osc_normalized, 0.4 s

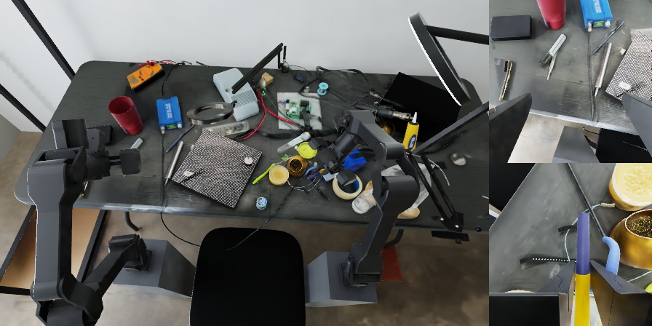R 317 -240 66, -25 35 -90, 84 54 -2, 11. L 208 370 265, 58 12 -81, 19 -98 -1, 86. Camera -122 -6 880, 50 3 -87, 7 -100 0

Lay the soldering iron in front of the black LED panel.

[-0.148, 0.036, 0.202, -0.010, -0.001, -0.177, 1.00, 0.000, 0.000, 0.000, 0.000, 0.000, 0.000, -1.00]
